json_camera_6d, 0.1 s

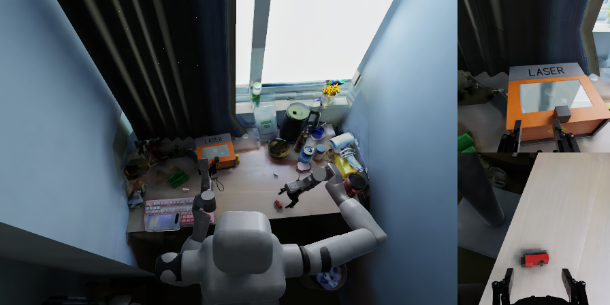R 287 246 1336, -57 58 58, -36 -81 47, 70. L -109 60 1341, -4 -61 79, 100 -9 -2, 45. Camera 1335, -2 -50 -87
{"right": {"position": [0.287, 0.246, 1.336], "rotation": [-0.738, -0.060, -0.672, -0.358, -0.809, 0.465], "gripper": 0.070}, "left": {"position": [-0.109, 0.060, 1.341], "rotation": [-0.081, -0.790, -0.608, 0.996, -0.090, -0.017], "gripper": 0.045}}

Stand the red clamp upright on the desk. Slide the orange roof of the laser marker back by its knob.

{"right": {"position": [0.278, 0.249, 1.334], "rotation": [-0.741, 0.020, -0.671, -0.436, -0.774, 0.459], "gripper": 0.070}, "left": {"position": [-0.066, 0.037, 1.355], "rotation": [-0.084, -0.767, -0.637, 0.988, -0.149, 0.050], "gripper": 0.044}}
